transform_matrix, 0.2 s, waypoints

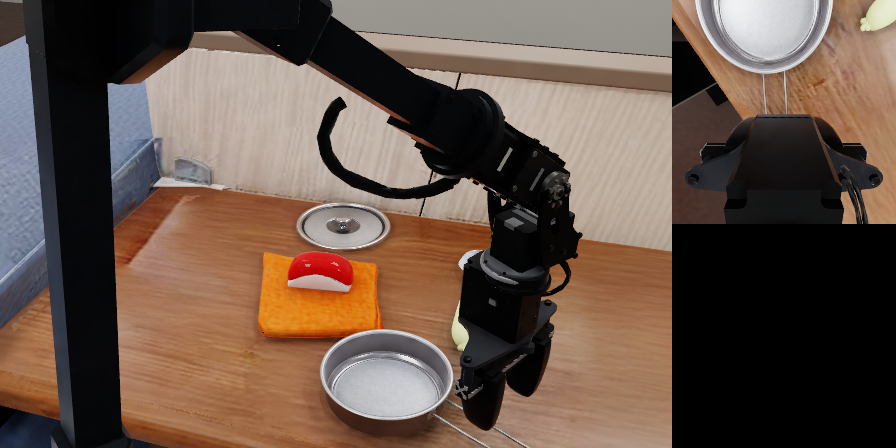R 222 -170 56, -4 0 -100, 87 -49 -3, 44. Camera -180 -172 419, 83 26 -50, 30 -95 0
matrix: 0.487 0.873 -0.035 0.222 0.873 -0.488 -0.003 -0.170 -0.020 -0.029 -0.999 0.056; gripper: 0.044

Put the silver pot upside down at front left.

matrix: 0.451 0.892 -0.025 0.218 0.892 -0.451 0.001 -0.170 -0.011 -0.023 -1.000 0.054
